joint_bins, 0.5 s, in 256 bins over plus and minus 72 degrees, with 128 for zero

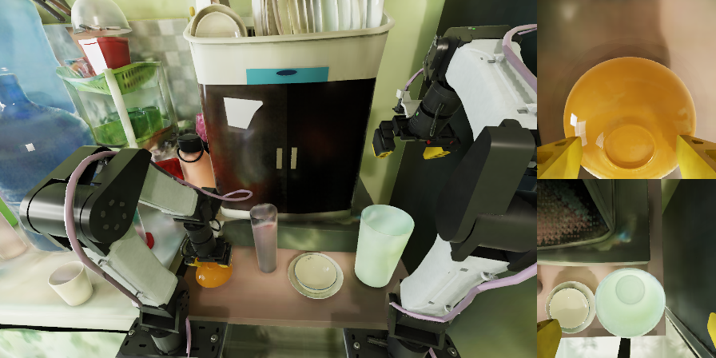R joints -12 77 96 -84 -7 -12, 272 -270 386, 45 2 -89, 2 -100 -1, 94. L joints -7 77 27 -30 -2 -7, 207 207 78, 19 0 -98, 0 -100 0, 61. Camera -247 -6 633, 85 8 -52, 7 -100 -4

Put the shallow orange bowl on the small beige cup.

128 128 128 128 128 128 255 133 119 133 110 130 136 150
